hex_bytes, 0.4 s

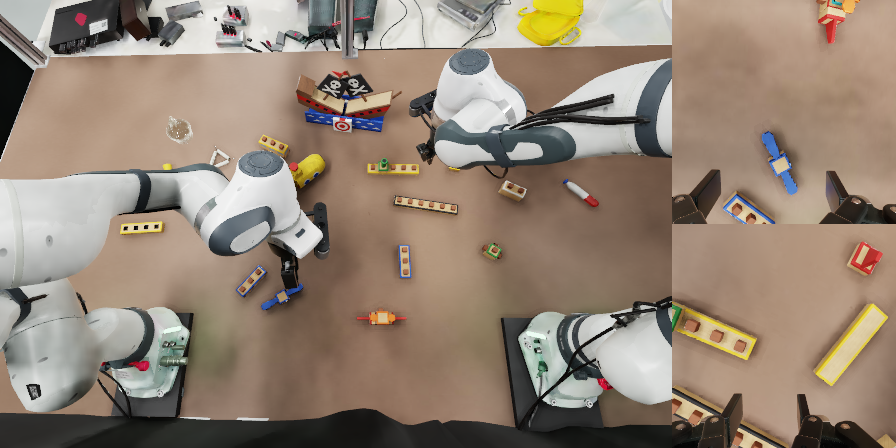R 253 824 472, 10 100 2, 92 -10 38, 48. L -132 783 149, 1 96 -30, 9 -30 -95, 87. Camera 946, -4 95 32, 100 4 0

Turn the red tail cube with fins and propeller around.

C2CB2D85988D80BB0A71BA907DF90957C8C2DE3000
